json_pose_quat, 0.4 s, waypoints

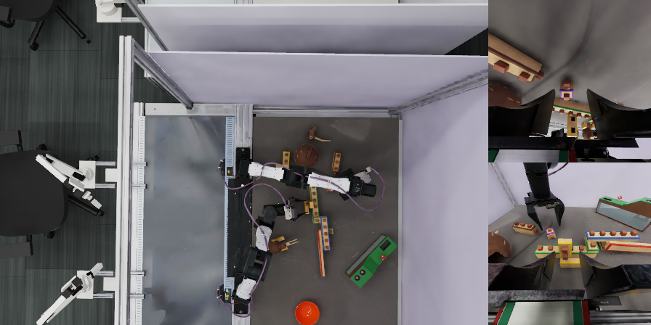R 292 126 89, 99 11 -1, 11 -99 0, 52. L 459 219 46, 6 6 -100, 52 -86 -2, 67. Camera 56 289 2009, -3 2 -100, 100 1 -3
{"right": {"position": [0.292, 0.126, 0.089], "rotation": [0.039, -0.708, -0.039, -0.704], "gripper": 0.052}, "left": {"position": [0.459, 0.219, 0.046], "rotation": [0.020, -0.963, -0.267, -0.039], "gripper": 0.067}}

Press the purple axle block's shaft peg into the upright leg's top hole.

{"left": {"position": [0.446, 0.220, 0.054], "rotation": [0.000, -0.965, -0.261, 0.003]}}
